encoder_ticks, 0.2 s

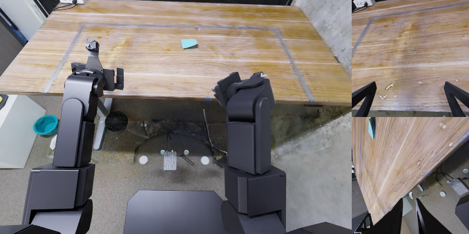R joints -12 -8 8 -112 -24 -61 73, 548 -112 86, 63 33 -70, -54 -47 -70, 19. L joints 10 -10 0 101 2 -1 -53, 617 266 95, 85 8 -51, 0 -99 -15, 99. Torso joints 32. Base. Camera 217 27 492, 49 -1 -87, 1 -100 2
1912,1957,2139,777,1778,1356,2878,19,2167,1929,2048,3202,2074,2036,1444,99,32,0,0,2048

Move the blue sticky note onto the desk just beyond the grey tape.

1912,1957,2139,778,1779,1356,2878,20,2167,1929,2048,3202,2074,2036,1444,99,32,10,0,2048
